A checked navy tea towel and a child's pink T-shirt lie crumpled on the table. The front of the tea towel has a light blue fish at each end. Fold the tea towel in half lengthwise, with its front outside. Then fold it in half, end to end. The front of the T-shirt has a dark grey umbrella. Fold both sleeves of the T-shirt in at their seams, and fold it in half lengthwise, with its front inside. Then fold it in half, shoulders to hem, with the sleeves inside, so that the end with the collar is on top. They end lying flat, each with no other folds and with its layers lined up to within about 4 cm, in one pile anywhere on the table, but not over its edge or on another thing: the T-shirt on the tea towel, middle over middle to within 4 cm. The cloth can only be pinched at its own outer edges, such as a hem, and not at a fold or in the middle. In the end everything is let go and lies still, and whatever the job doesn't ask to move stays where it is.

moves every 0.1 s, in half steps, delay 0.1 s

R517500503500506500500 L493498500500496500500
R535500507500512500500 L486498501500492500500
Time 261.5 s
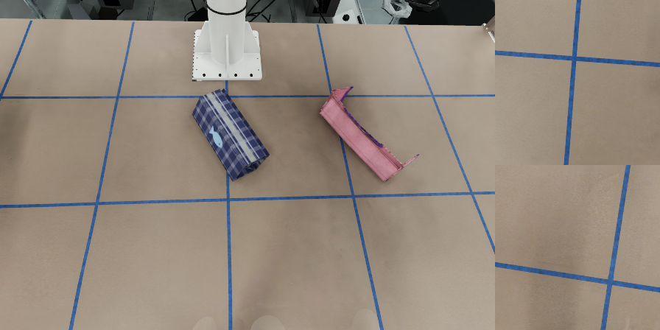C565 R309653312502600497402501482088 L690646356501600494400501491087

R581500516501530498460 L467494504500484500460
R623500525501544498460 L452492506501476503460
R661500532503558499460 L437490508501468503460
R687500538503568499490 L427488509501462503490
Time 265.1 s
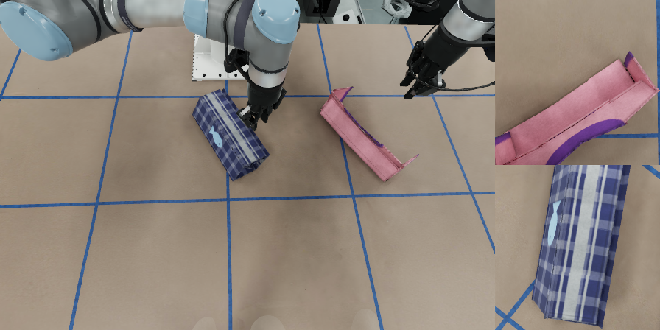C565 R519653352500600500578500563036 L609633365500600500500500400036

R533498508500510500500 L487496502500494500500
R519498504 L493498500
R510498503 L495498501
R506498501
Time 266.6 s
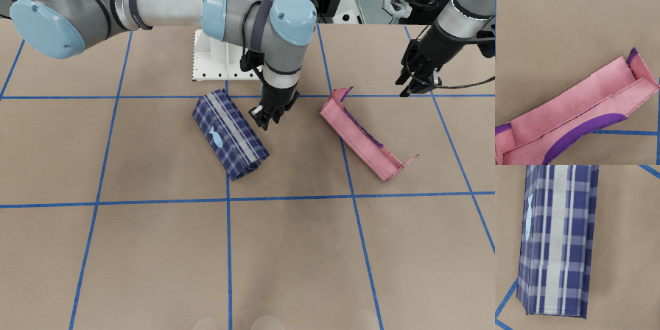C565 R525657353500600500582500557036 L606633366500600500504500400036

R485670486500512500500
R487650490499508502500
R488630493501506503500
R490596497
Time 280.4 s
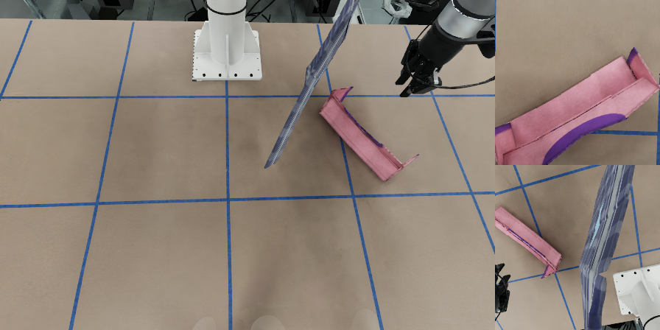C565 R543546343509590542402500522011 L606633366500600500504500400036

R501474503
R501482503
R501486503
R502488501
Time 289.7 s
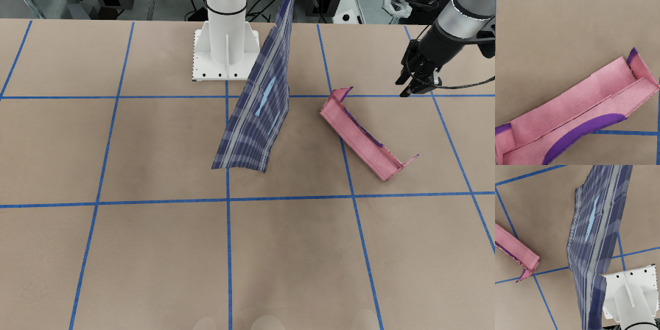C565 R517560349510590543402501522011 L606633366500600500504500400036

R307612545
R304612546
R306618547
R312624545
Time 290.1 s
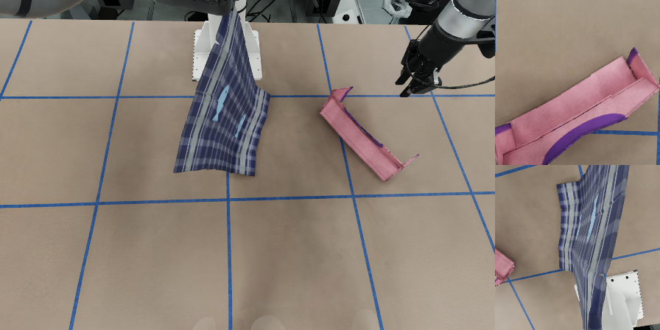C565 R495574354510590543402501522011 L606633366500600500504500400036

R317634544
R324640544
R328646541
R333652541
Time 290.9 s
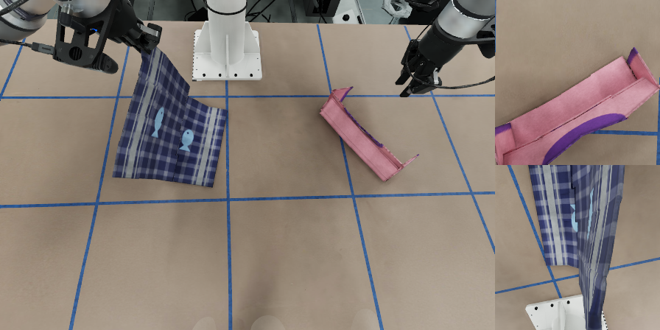C565 R454607363510590543402501522011 L606633366500600500504500400036

R334654543497498501490
R333652544496496500490
R329646544491490499490
R324640544488484497490
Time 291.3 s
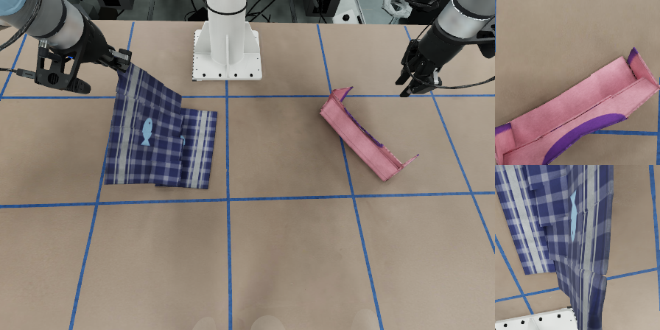C565 R434626368510590542402501521011 L606633366500600500504500400036

R321634546484480495490
R318630547481476496490
R316628546480474495490
R316628546478472494490
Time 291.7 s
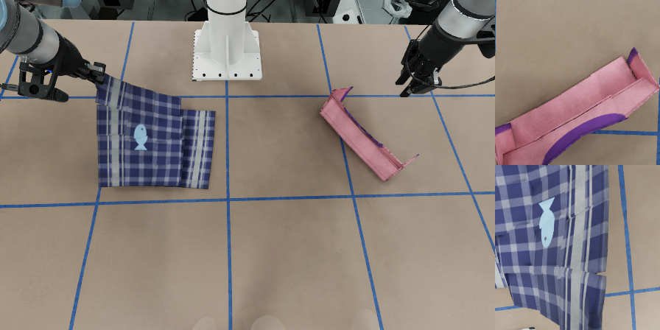C565 R413642373509593537401504514011 L606633366500600500504500400036

R316628546478472494490
R316626546477470495490
R316628546477470495490
R316630546476470497490
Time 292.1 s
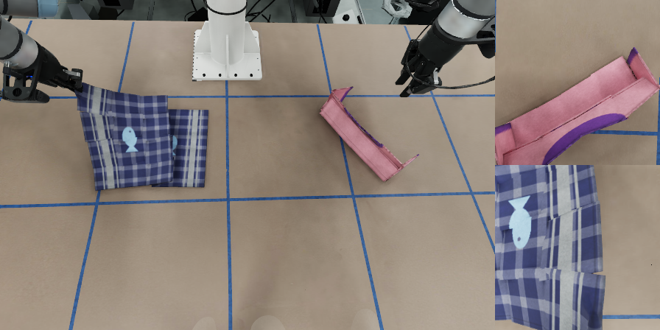C565 R391658378507595529400507502011 L606633366500600500504500400036

R324638544472470500490
R334644540468470502490
R369646531465472504490
R402646523465476504490
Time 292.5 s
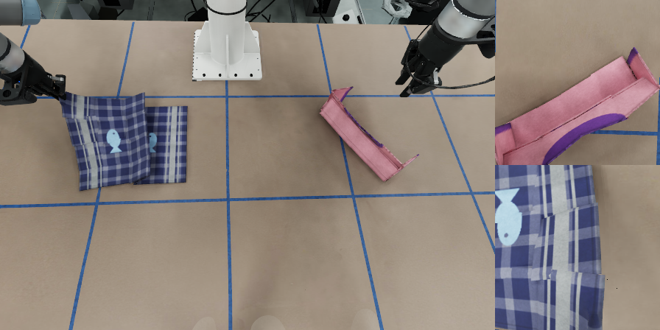C565 R370674382505598519401507488011 L606633366500600500504500400036

R451640512468482506490
R488632504472488504490
R507610500479492504490
R518588497484494504490
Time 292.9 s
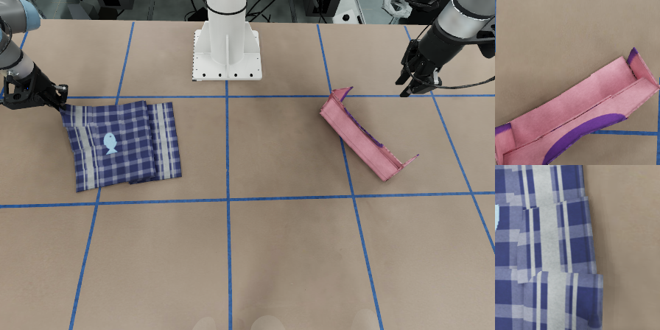C565 R363691384501600505402503479011 L606633366500600500504500400036

R518560497489496503519
R513536498495498501519
R507520500497500501519
R502510501499500502519
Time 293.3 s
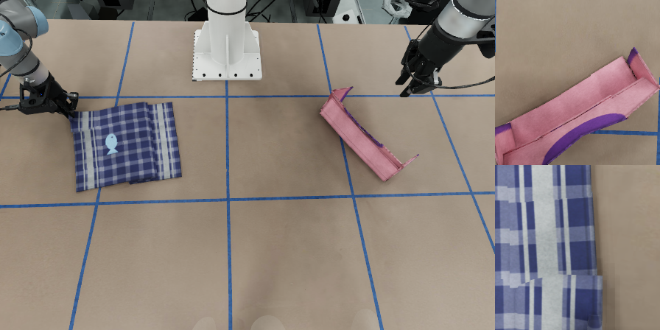C565 R365699383500600500403500477015 L606633366500600500504500400036

R500506500500500500511
R499504502
hold
hold
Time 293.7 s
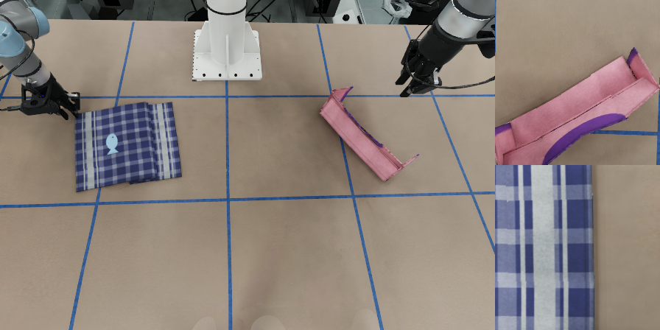C565 R365700383500600500403500477030 L606633366500600500504500400036

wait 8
R498484499
R499468497 L498500499
R504444489499508502500 L476506502500506500500
R511426481499516502500 L451512503500512500500
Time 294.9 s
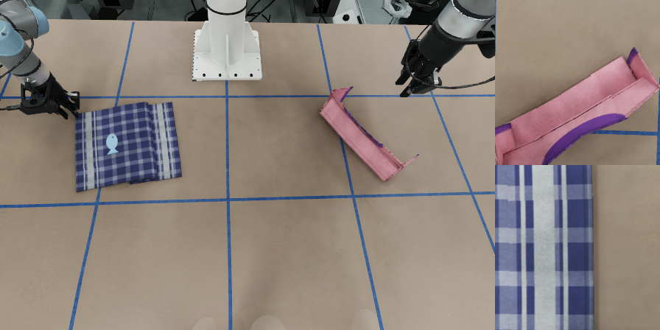C565 R365699384500600500403500477030 L606633366500600500504500400036

R523428462499530502507 L406522509500524500500
R531438449500542500507 L369532512500534500500
R541450436500552500507 L335538515500542500500
R547462426500560500507 L314544518500548500500
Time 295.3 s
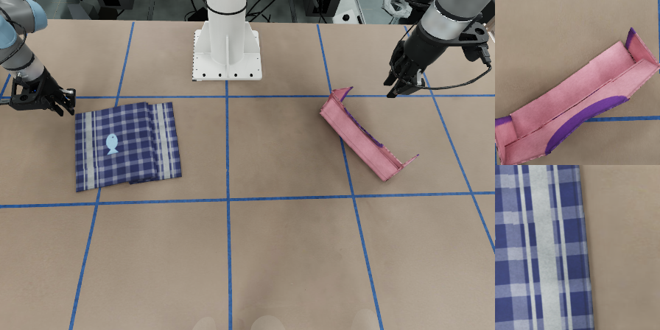C565 R367691380500600500401500488033 L597635366500600500496500400036

R552468422500564500500 L301546520500552500500
R551472419500566500500 L296548522500552500500
R551474419500566500500 L293548522500554500500
R551474419500566500500 L291548521500554500500
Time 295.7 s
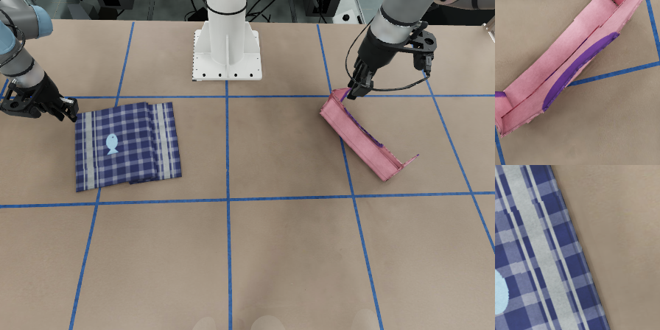C565 R373686371500600500401500513037 L574640368500600500475500403036

R551474419500566500500 L291548521500554500500
R552476417500566500500 L291548521502554501500
R552476417500568500500 L290548523502554501500
R551476416500568500500 L290548523500552500500
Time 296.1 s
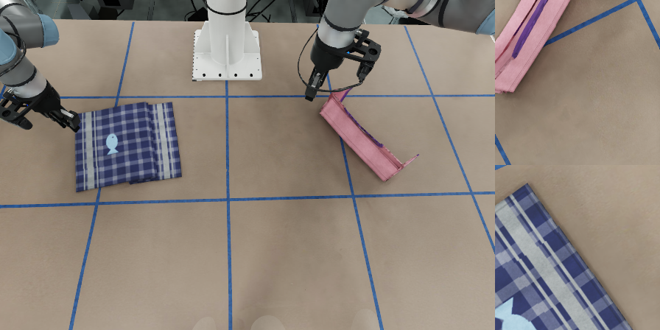C565 R379684362500600500408500540037 L549646371500600500454500411036

R551476416500568500500 L290548523500552500500
R551476416500566500500 L290548523500552500500
R551476419500566500500 L290548523500554500500
R551474419500566500500 L288548522500554500500
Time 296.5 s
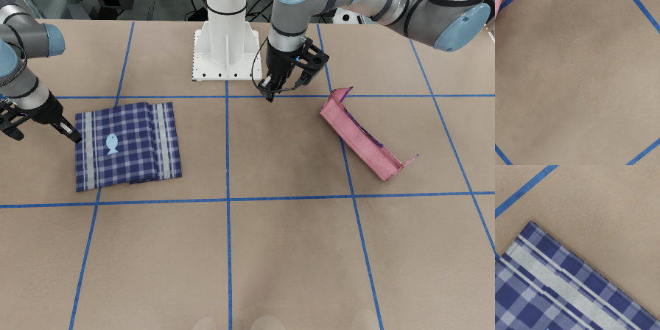C565 R385681352500600500423500563037 L524652373500600500436500423036

R551474419500566500500 L288548522500554500500
R552474417500568500500 L289548520500554500500
R551474416500568500500 L289548520500554500500
R551476416500568500500 L291548521500554500500
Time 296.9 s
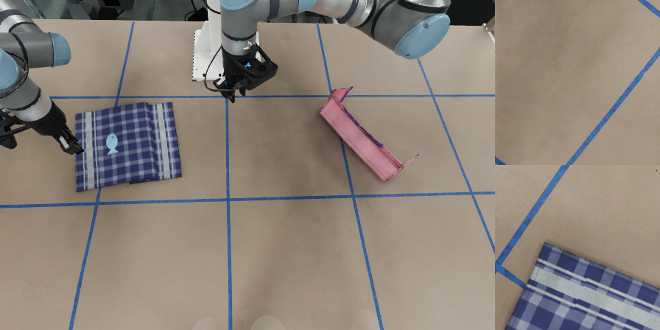C565 R391678342500600500443500582037 L499658375500600500421500439036

R551476416500568500500 L290548523500554500500
R552476417500566500500 L290546523500554500500
R550476421500564500500 L296546522500552500500
R549476422500562500500 L301544520500550500500
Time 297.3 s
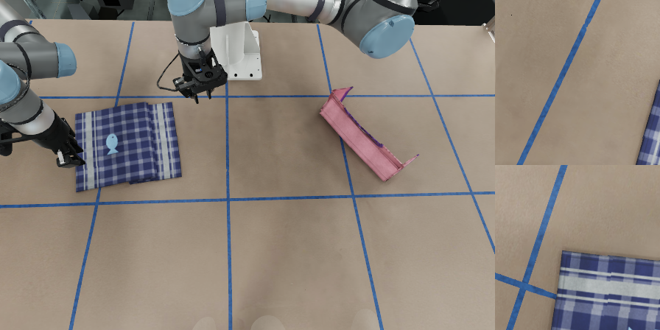C565 R397675333500600500468500595037 L474664378500600500409500458036

R539480435500552500500 L335536517500542500500
R532482447500542500500 L365528514500534500500
R522488464500528500500 L411518512500524500500
R514492476500518500500 L445512506500514500500
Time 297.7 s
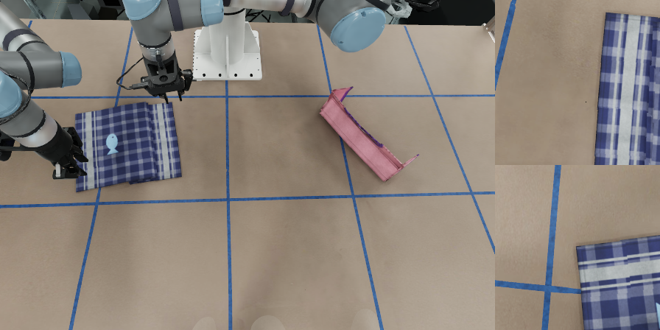C565 R402673325500600500490500599037 L454669380501600500403501476036

R508496486500510500500 L469506505500508500500
R505496491 L485502502
R503498495 L492500502
R502498497 L495500501
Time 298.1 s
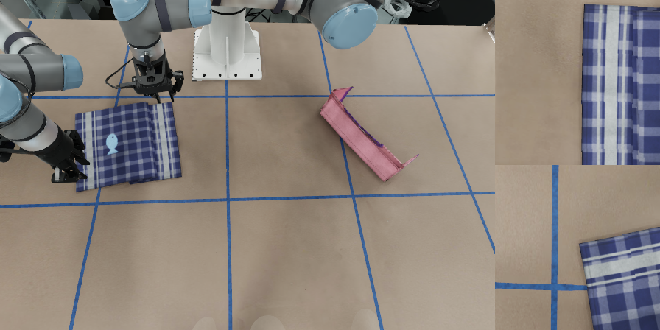C565 R403672323500600501495499600037 L449670380501600500402501480036

hold
hold
hold
hold
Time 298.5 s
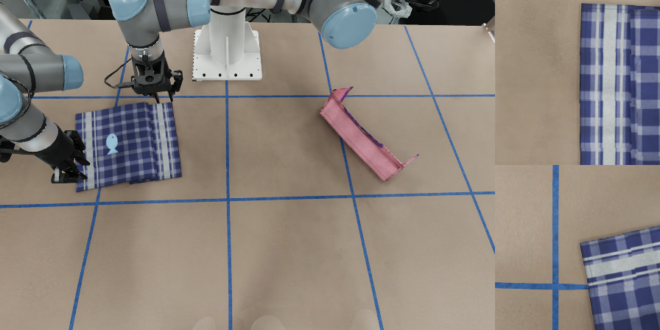C565 R403672322500600501496499600037 L448670380501600500402501480036

hold
L504514493
L506526487
L509562470500498500500
L513596454
L520628440500496500500
L522648432500494500500
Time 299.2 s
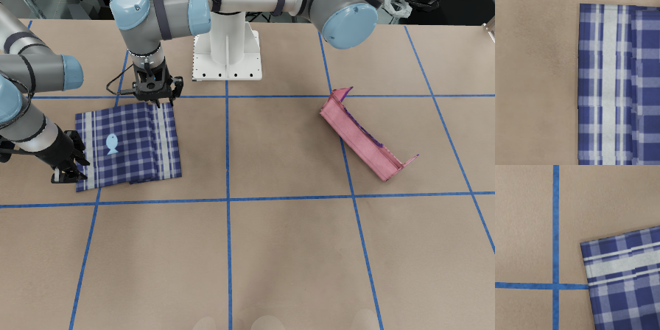C565 R403672322500600501496499600037 L448675378500600500402500480036

L521646438
L520638447
L517614461
L508590475
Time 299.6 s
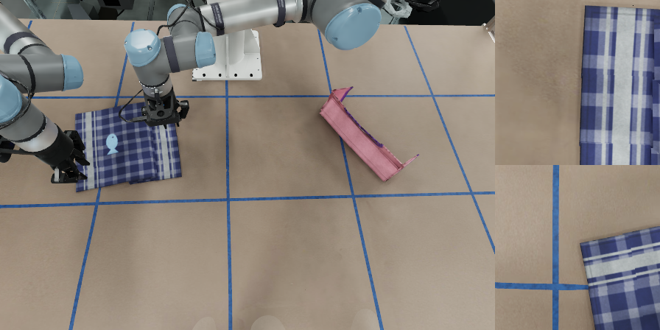C565 R403672322500600501496499600037 L450693371500600500402500478036

L505566484
L503548490
L503530495500498500463
L502518497500498500463
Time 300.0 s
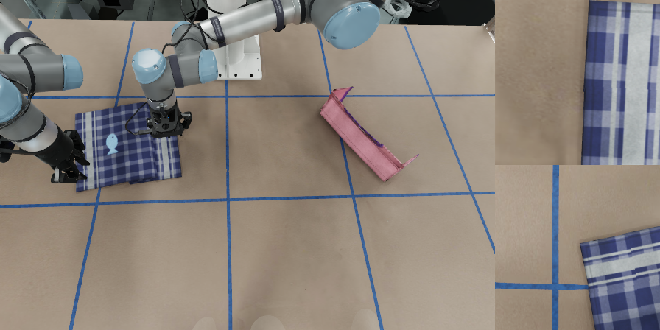C565 R403672322500600501496499600037 L451702368500600500402500478036

L501510498500500500463
L500504500
L500502500500500500473
L500500500500500500487
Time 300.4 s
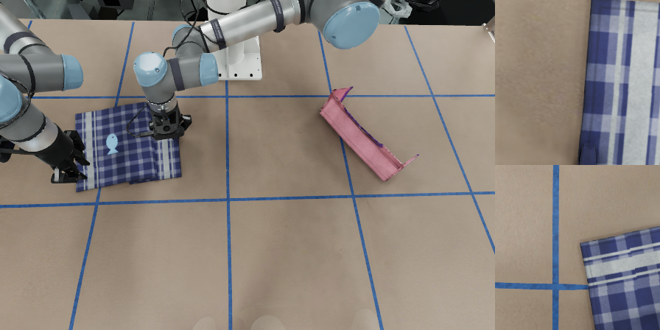C565 R403672322500600500496500600037 L451703368500600500403500478012

L500500500500500500488
L500500500500500500488
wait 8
L500488500
L498476499
L495446497
L493418496
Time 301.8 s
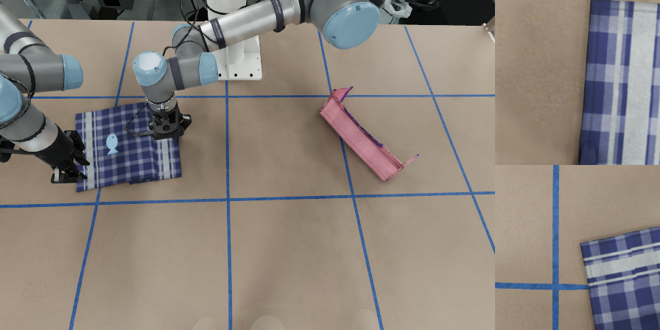C565 R403672322500600500496500600037 L451702368500600500403500478012

L491388492
L490366489
L490344485
L488326481
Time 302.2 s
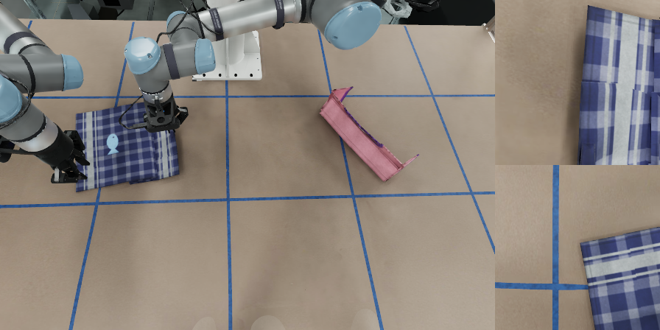C565 R403672322500600500496500600037 L450691368500600500403500478012

L487312478
L489304475
L494298475
L500296477
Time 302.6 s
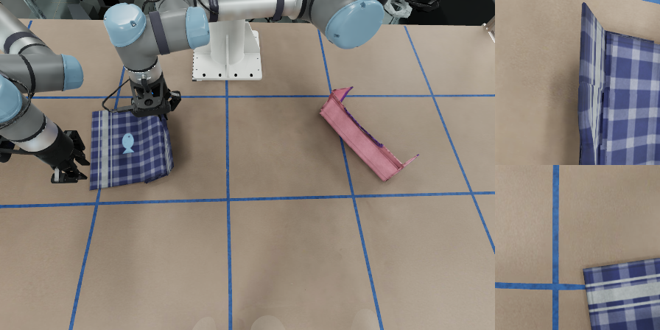C565 R403672322500600500496500600037 L448670366500600500403500478012

L506294478
L511294481500502500490
L526298483500504500490
L541302487499506502490
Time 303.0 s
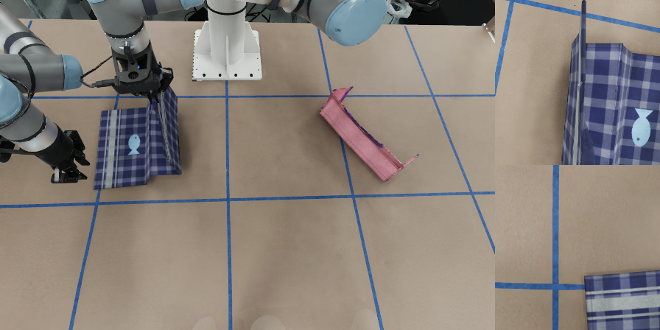C565 R403672322500600500496500600037 L449646363500600500402500478012

L569338490499508502490
L594374491499510502490
L620442495500512500490
L640504496500514500490
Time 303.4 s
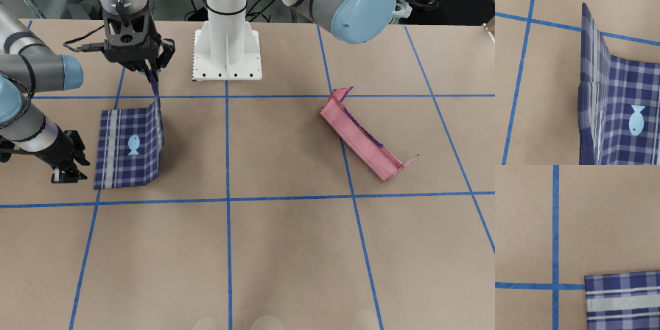C565 R403672322500600500496500600037 L455625362500600500402500481012

L644564498500514500490
L641604499500512500490
L633634501500512500490
L623652502500510500490
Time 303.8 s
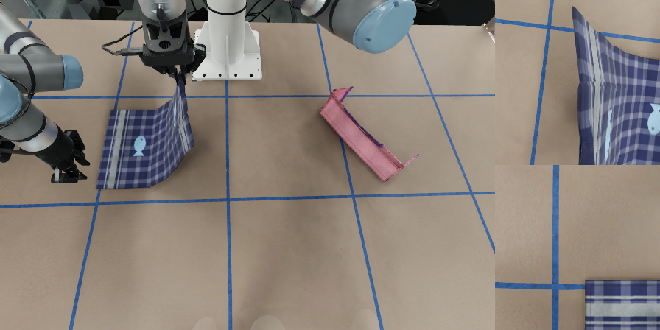C565 R403672322500600500496500600037 L471630362500600500401500487012

L613664503500508500490
L606672506500508500490
L594680507500506500490
L586684508
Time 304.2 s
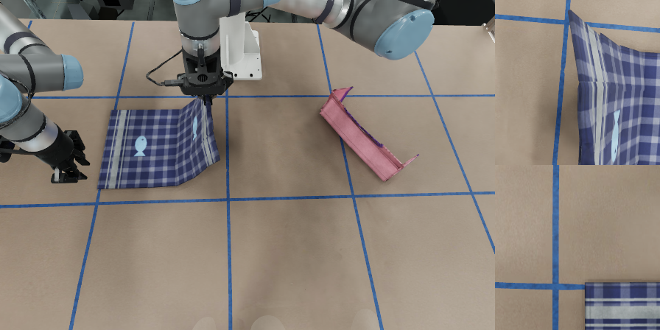C565 R403672322500600500496500600037 L485649362500600500400500490012

L578686507500504500490
L573690507
L564682506
L556674508
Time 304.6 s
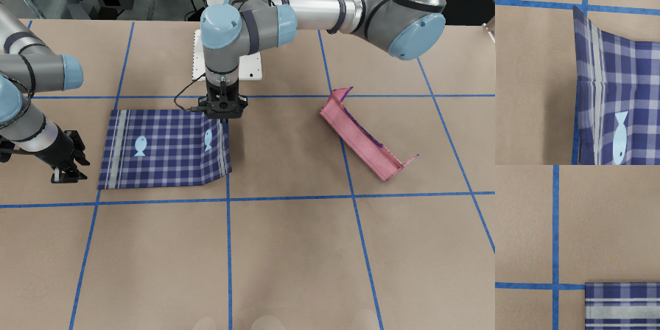C565 R403672322500600500496500600037 L494671362500600500400500492012

L547660507
L540648508
L529620506
L523596505
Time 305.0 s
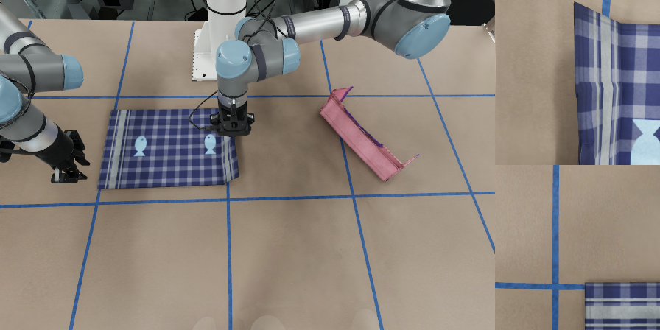C565 R403672322500600500496500600037 L500690363500600500400500493012

L517566503500502500518
L512540503500502500518
L508524502500502500518
L506512501500500500518
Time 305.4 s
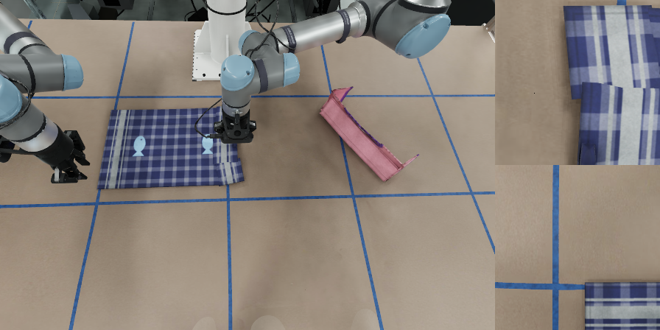C565 R403672322500600500496500600037 L501699364500600500400500493013

L504508500500500500516
L504504500
L504504500
hold
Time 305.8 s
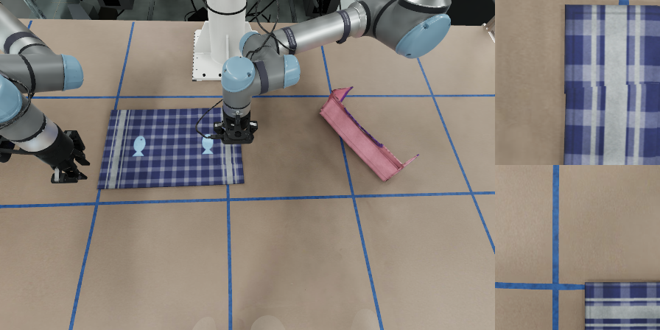C565 R403672322500600500496500600037 L502700364499600500400499493030

hold
hold
hold
hold
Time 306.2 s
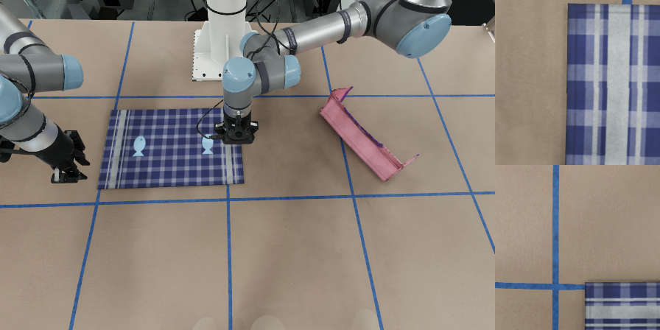C565 R403672322500600500496500600037 L502700364500600500400500493030

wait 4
L498482499
L497464498500498500500
R504502500 L491436483500480500500
R509502501 L486412466500462500500
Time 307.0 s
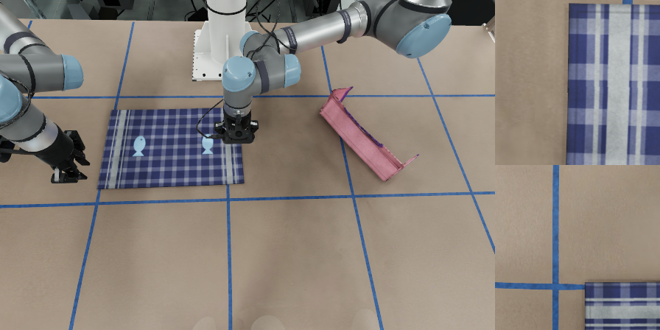C565 R403672322500600500496500600037 L502699364500600500400500493030

R516504500 L476410434500426500507
R523506500 L469414411500398500507
R531508500 L463424391500374500507
R534508502 L460432380500360500507
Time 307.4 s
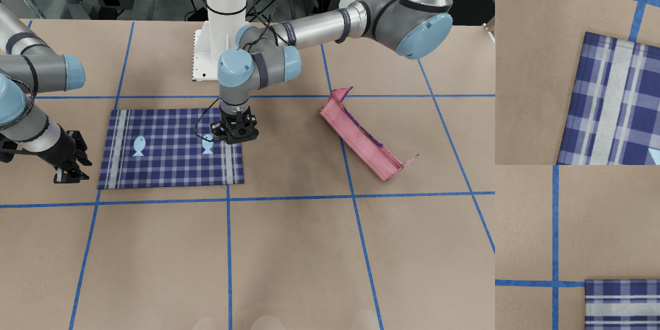C565 R405672323500600501496499600037 L500689358500600500405500468032

R537510501 L458438372500352500500
R537510501 L457440369500348500500
R537510501 L456442371500348500500
R535508500 L457444374500352500500
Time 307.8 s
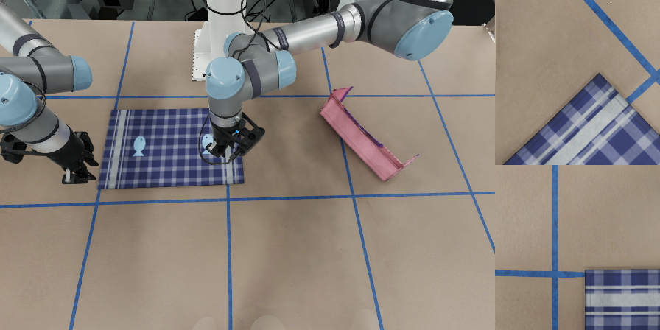C565 R409674323500600501496499600037 L495682343500600500440500420037

R531506500 L464452394500376500500
R526506499 L471460412500398500500
R517504499 L481472439500432500500
R512502500 L488480462500458500500
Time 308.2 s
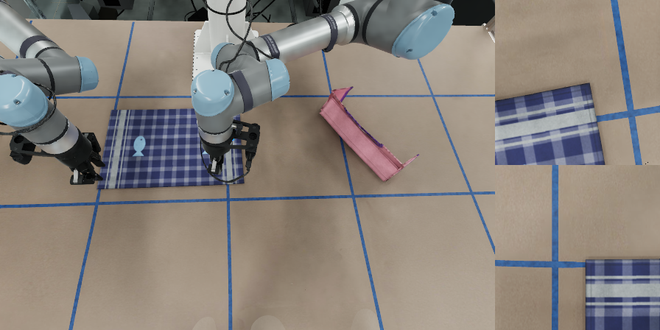C565 R412675323500600501496499600037 L491677330500600501490501400037

R507502500 L493488477500478500500
L496492488499490502500
L498494492
L499496495
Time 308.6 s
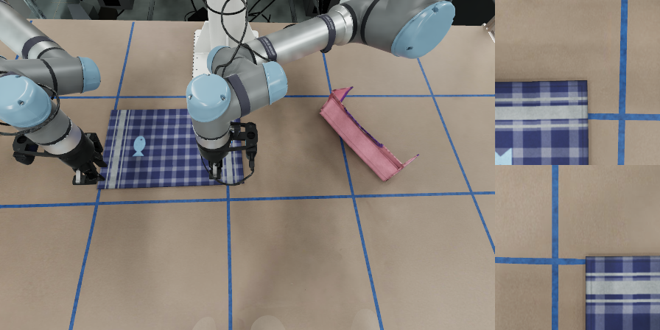C565 R413675323500600501496499600037 L490675327500600501503501400037

L499496497
hold
hold
hold
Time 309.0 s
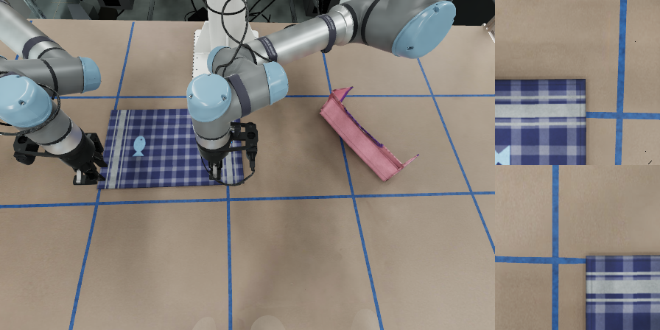C565 R414675323500600501496499600037 L489675327500600500504500400037

hold
hold
hold
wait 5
R497516501 L503518499
